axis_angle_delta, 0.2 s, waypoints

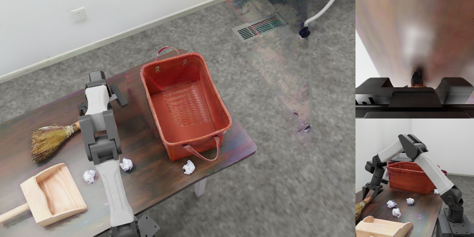R 457 -184 20, 34 15 -93, -93 20 -31, 43. Camera -246 45 1149, 34 -37 -86, -73 -68 0

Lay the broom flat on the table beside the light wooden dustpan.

position: -1.0 -0.4 2.4; rotation: 0.21 0.91 -0.35 0.3; gripper: 4.5
